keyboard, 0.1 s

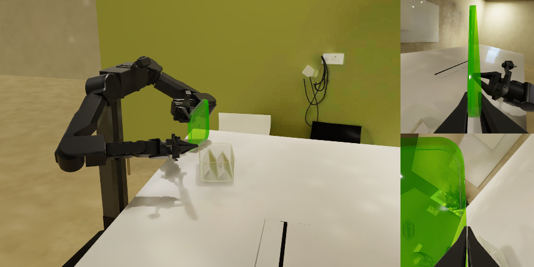R -20 597 1492, 99 -10 -6, 5 82 -56, 1. L -42 540 1657, 31 -1 -95, -94 -16 -30, 13. Camera 807, 0 34 94, 100 0 0

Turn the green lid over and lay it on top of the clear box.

R> d2 r5 i1 l4 x1 L> a1 r6 s1 i1 e1 l4 x13
